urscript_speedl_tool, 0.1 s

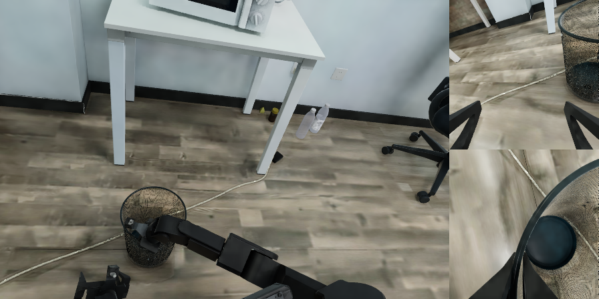R -71 1049 537, -46 88 12, 16 -5 99, 7. L -169 1006 397, -42 38 83, 89 33 31, 99. Camera 1293, 15 70 70, 98 -21 0

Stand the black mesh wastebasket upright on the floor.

speedl(in_tool([0.000, 0.000, 0.000, 0.00, 0.00, 0.00]), a=5) # right
rq_move(255) # right
speedl(in_tool([0.000, 0.000, 0.000, 0.00, 0.00, 0.00]), a=5) # left
rq_move(2) # left
